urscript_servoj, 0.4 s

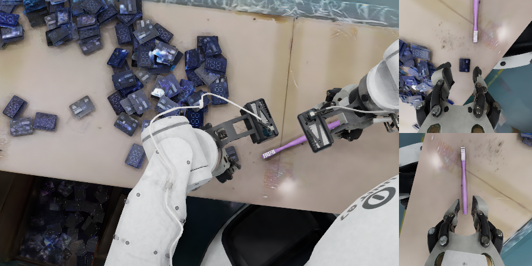R joints -101 -49 71 -126 -63 -40 67, 227 -145 53, 11 42 -90, 97 -23 1, 28. L joints 55 -62 -32 -100 55 -49 -65, 292 30 55, -8 -38 -92, -97 23 -1, 47. Camera 209 156 1009, 15 -11 -98, -59 -80 0
servoj([-1.7580, -0.8608, 1.2420, -2.1921, -1.0931, -0.7016, 1.1657]) # right
rq_move(196) # right
servoj([0.9533, -1.0806, -0.5535, -1.7434, 0.9524, -0.8583, -1.1333]) # left
rq_move(156) # left

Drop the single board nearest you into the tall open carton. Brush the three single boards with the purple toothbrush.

servoj([-1.7256, -0.8309, 1.1880, -2.1732, -1.0933, -0.6884, 1.1460]) # right
rq_move(198) # right
servoj([0.9095, -1.0984, -0.4879, -1.7001, 0.9667, -0.8681, -1.1042]) # left
rq_move(158) # left
